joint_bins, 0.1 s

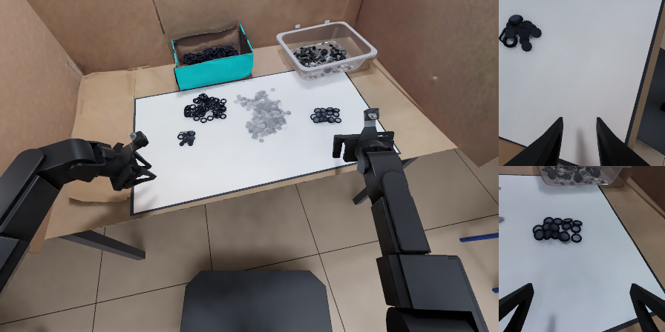R joints -5 8 -1 -86 0 0 34, 604 -279 77, 84 -10 -53, -3 -99 14, 99. L joints 10 -39 -11 80 34 -56 -50, 497 294 68, 28 -45 -85, -85 -53 0, 34. Torso joints 40. Base. Camera 216 23 590, 50 0 -87, 0 -100 0

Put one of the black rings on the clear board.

128 128 128 128 128 128 128 253 128 128 128 128 128 128 128 90 128 132 128 127
